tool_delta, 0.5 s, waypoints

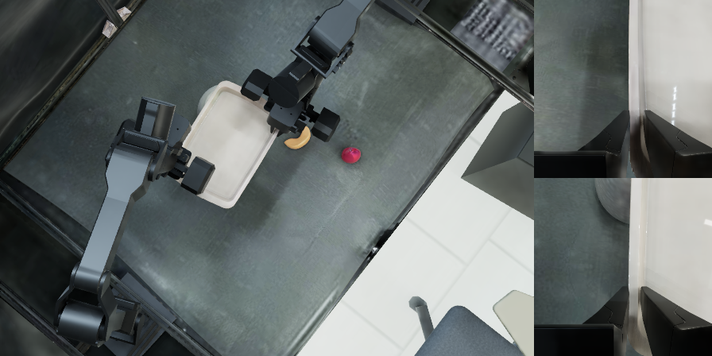R -181 1253 176, 16 97 20, 87 -5 -49, 6. L 16 1252 224, -34 79 -51, -87 -5 50, 7. Camera 1410, 0 99 10, 100 0 0

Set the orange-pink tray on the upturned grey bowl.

R561451525501500501494 L440548471499500499493
